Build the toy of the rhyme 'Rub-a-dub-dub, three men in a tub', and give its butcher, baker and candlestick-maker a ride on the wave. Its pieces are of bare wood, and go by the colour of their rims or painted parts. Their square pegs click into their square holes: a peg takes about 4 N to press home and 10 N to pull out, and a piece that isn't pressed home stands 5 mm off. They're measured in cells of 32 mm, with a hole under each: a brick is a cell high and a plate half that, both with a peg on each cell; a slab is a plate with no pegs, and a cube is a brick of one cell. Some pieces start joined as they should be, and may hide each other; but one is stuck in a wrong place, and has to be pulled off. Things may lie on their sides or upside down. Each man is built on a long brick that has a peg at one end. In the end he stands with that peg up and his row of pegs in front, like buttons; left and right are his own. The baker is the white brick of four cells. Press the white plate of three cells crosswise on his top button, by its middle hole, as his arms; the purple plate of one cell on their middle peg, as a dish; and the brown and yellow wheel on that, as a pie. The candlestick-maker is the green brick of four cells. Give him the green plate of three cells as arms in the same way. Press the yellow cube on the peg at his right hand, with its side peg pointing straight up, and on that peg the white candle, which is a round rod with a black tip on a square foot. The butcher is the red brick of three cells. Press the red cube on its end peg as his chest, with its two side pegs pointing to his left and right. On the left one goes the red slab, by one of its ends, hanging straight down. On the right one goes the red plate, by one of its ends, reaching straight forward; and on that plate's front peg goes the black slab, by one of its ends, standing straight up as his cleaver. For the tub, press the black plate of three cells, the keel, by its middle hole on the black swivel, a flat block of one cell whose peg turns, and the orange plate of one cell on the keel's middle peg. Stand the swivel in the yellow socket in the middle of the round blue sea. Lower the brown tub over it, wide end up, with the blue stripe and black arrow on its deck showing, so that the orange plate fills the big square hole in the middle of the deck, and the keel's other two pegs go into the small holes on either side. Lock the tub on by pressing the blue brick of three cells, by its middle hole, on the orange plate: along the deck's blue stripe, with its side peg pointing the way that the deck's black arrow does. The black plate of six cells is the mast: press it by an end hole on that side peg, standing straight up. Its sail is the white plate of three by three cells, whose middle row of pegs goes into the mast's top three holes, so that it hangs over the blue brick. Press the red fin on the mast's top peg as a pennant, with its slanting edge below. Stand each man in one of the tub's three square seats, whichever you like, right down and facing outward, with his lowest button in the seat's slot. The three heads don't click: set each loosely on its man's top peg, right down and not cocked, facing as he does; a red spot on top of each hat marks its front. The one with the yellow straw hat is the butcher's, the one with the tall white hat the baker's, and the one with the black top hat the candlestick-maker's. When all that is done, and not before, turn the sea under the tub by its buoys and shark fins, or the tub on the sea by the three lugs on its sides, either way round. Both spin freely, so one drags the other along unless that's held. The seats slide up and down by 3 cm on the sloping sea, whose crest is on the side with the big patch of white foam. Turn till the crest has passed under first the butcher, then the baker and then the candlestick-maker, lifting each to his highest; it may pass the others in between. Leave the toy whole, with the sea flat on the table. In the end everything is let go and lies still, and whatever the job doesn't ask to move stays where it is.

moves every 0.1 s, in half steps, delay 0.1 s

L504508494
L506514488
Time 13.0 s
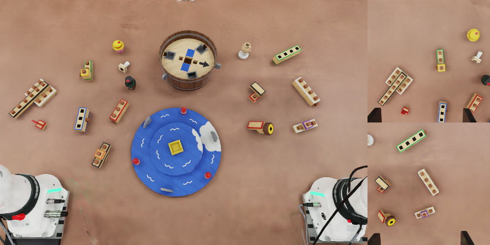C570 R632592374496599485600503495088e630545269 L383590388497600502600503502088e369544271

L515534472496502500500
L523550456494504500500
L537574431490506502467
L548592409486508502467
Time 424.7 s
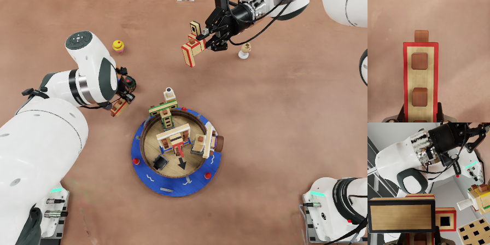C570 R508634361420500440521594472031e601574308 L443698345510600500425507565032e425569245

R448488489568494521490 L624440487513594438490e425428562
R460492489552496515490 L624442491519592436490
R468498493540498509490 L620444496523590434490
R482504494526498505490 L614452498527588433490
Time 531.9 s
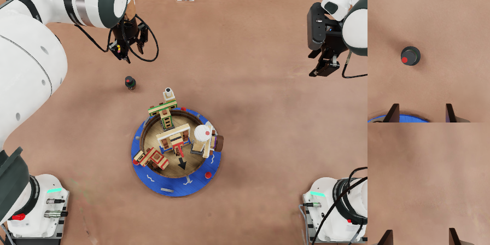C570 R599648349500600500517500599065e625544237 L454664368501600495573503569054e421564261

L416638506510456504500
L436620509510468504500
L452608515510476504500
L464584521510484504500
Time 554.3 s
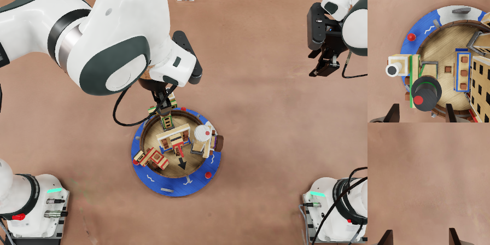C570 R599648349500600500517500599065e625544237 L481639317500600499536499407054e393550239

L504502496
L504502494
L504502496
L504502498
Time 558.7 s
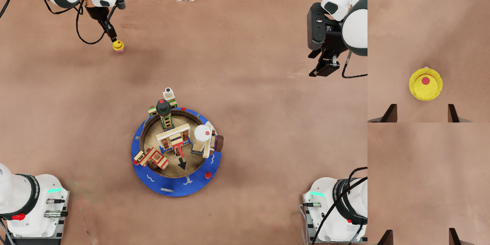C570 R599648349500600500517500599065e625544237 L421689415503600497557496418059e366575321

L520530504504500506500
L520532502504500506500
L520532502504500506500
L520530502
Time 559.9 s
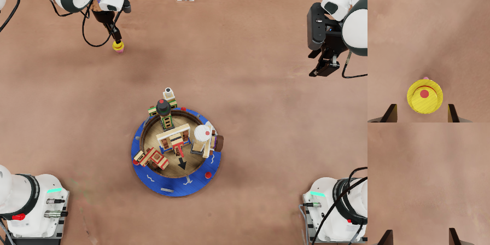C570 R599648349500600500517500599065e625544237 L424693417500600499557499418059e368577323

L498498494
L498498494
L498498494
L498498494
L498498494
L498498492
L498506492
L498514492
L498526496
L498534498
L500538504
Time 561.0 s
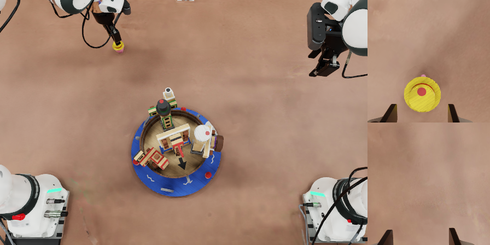C570 R599648349500600500517500599065e625544237 L424695415500600498557499418059e368577323

L502536506
L504536510
L504534510
L504534512
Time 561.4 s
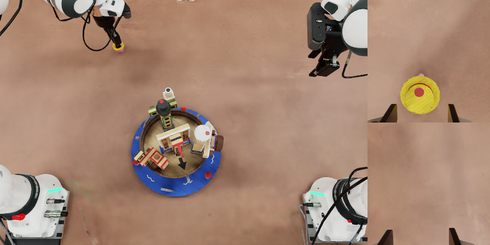C570 R599648349500600500517500599065e625544237 L423698414500600498556499417059e367578324

L506528512
L506528512
L506528512
L506524512
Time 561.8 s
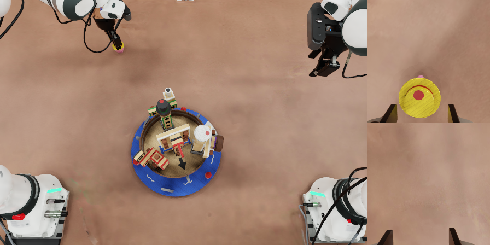C570 R599648349500600500517500599065e625544237 L423700414500600498556498417059e367579324

L506522512
L508518512
L508516512
L508512510
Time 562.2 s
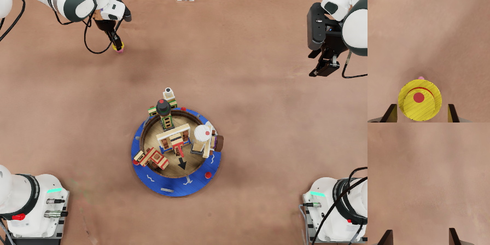C570 R599648349500600500517500599065e625544237 L423702415500600498556498417059e367580325

L506508508
L504502508
L500498508
L498498508
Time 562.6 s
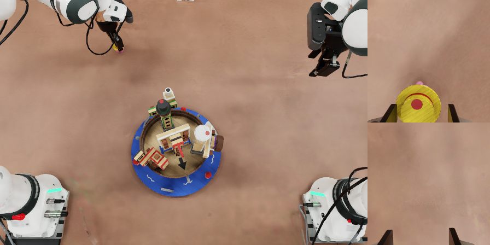C570 R599648349500600500517500599065e625544237 L424704415500600499557499418059e369581325

L498498504
hold
hold
hold
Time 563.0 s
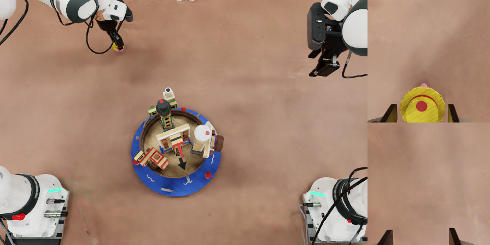C570 R599648349500600500517500599065e625544237 L424703416500600500557500418059e369581326

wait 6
L500500498500500500460
L500498498500500500460
L500498498500500500460
L500498498500500500460
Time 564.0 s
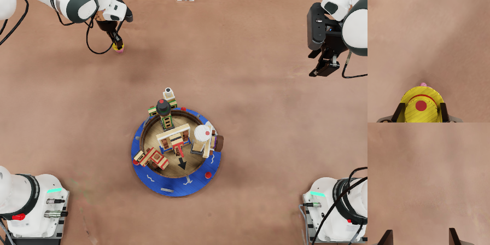C570 R599648349500600500517500599065e625544237 L424704416500600499557499418035e369581326

L500498498500500500465
L500498498500500500465
L500498498500500500465
hold
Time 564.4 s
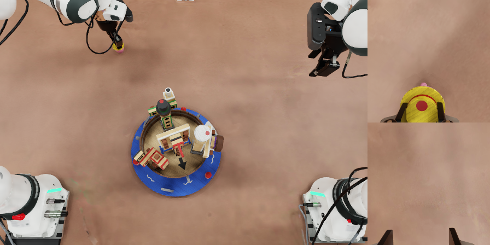C570 R599648349500600500517500599065e625544237 L424703416500600499557499418035e369581325

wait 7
L498490500
L498478500
L498452500
L496426500
L496394484500512502490
L493370466498522502490
L493352436498540504490
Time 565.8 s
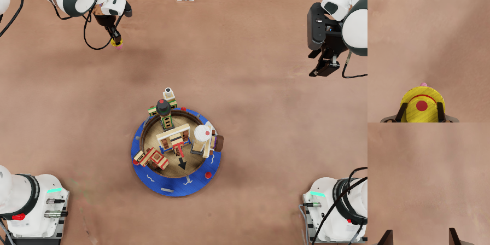C570 R599648349500600500517500599065e625544237 L424695416499600500555501417035e368577323

L490346412496552504490
L486346392496562506490
L482348384496568508490
L481358376496574508490
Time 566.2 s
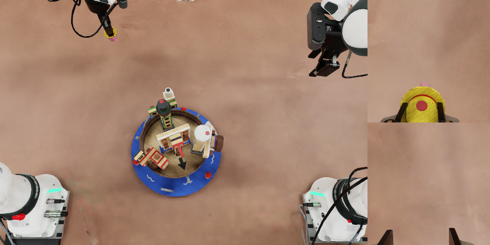C570 R599648349500600500517500599065e625544237 L425672408495600500533502405035e367565311

L483366372496578508490
L491382364496580508490
L499394358496580510490
L507410350496582510490
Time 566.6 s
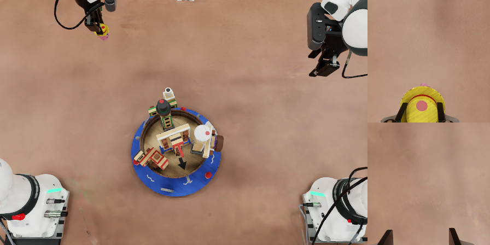C570 R599648349500600500517500599065e625544237 L426652391492600501493500400035e370552292

L513420344498582510490
L519434342500582508490
L519442342502582508490
L525450341502582506490
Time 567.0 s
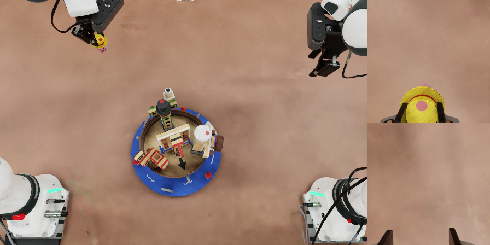C570 R599648349500600500517500599065e625544237 L431642369488599501453495412035e379545267

L529454343502582502490
L533462343500584498490
L535468343498584496490
L537476343498584494490
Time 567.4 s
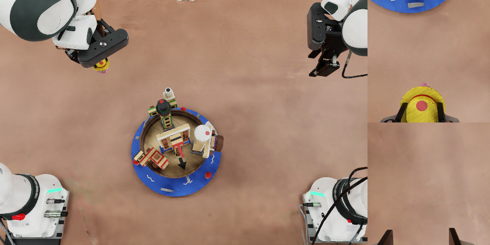C570 R599648349500600500517500599065e625544237 L437637345484599505421490439035e383546242

L539482343496584492490
L541486341494582490490
L541486339492582488490
L543488339492580488490
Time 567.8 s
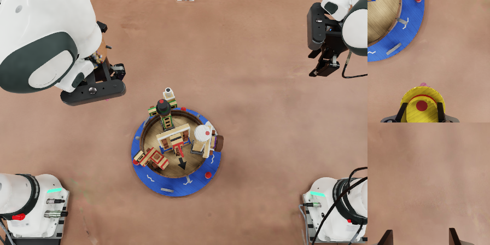C570 R599648349500600500517500599065e625544237 L443636322485599507404487477035e376550225

L545488339490580486490
L551488343490578484490e401522458
L555488347488576484490e406514480
L561488365488566484490
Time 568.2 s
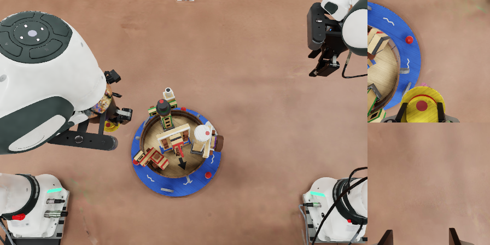C570 R599648349500600500517500599065e625544237 L450635298489599508402488516035e365553217

L566488383486558484490
L568488415486548486490
L573488440486540486490e493476550
L589488472486538486490e520462576
